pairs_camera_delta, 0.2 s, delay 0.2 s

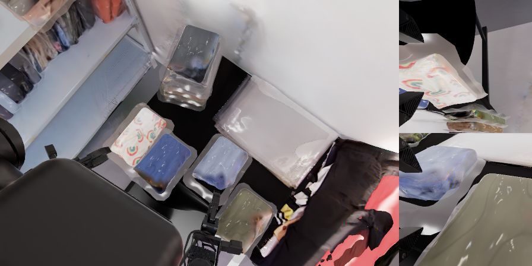R 63 263 975, 20 -60 77, -17 76 63, 79. L -390 86 1015, 71 -38 59, 42 -44 -79, 73. Camera 1044, 0 -18 -98

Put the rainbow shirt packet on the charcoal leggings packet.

R: position x=+0 y=+0 z=+0 rotation rx=+0.0 ry=+0.0 rz=-0.1 grip=+1 | L: position x=+3 y=-7 z=-2 rotation rx=+0.8 ry=+0.5 rz=+0.0 grip=+1
